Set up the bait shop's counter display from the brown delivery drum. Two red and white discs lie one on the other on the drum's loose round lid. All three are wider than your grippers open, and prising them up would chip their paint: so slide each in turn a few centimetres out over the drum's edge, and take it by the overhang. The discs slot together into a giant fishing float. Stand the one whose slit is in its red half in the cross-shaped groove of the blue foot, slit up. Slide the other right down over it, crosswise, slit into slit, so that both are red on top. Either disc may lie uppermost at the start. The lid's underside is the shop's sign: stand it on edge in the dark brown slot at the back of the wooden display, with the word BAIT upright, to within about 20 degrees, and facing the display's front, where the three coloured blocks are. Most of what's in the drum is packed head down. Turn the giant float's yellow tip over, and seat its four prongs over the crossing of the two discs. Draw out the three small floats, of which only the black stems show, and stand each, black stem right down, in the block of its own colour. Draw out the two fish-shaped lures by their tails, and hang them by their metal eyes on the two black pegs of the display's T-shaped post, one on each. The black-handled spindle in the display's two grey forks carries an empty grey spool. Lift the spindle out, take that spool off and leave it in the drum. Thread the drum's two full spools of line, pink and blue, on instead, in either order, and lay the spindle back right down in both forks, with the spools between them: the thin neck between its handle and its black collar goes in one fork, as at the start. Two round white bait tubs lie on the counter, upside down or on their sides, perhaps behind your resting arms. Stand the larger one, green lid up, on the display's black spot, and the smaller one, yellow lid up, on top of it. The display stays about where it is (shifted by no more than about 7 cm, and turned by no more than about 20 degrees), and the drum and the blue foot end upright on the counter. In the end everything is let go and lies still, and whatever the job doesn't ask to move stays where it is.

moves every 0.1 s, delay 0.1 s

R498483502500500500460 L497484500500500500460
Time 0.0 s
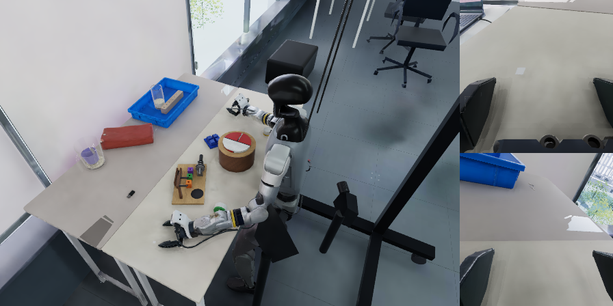C545 R503733582438517577572473564076e557707513 L434738384407535492498516599075e525714395

R496467505500500500460 L494468500500500500460
R496455507504500498460 L490454501500504499460
R498453508508501496477 L485444504501508499477
R500461505514501494489 L486453509501513495489
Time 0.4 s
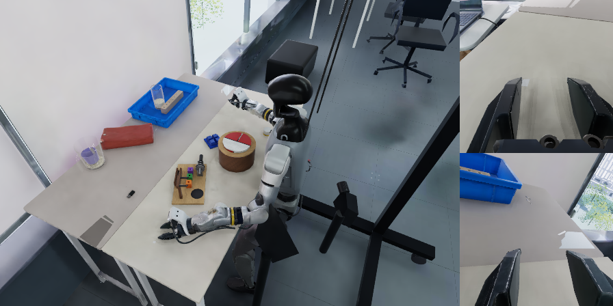C545 R502720584438514577571469563028e559706514 L432729384409541495502517599028e522711392

R500467503518501491500 L487462513502516492500
R500472501521501490500 L489468518503518491500
R500471499522500490500 L490469523504520491500
R499472496523499491500 L493471530504521493500
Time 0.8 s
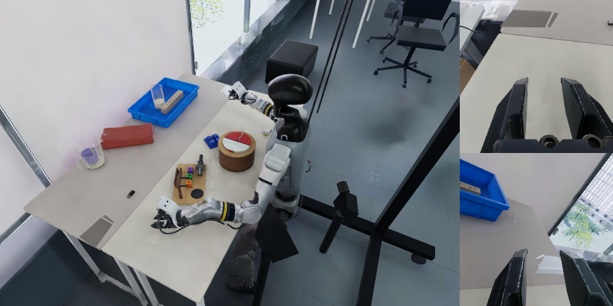C545 R501709585439503579567449554026e561704516 L429718390416552515524513596026e515702386

R498471495523499491500 L494469535504521495500
R497474493522499492500 L497471539505520498500
R498477492520498493500 L499472539504519500500
R498482493516498495500 L500476533504515502500
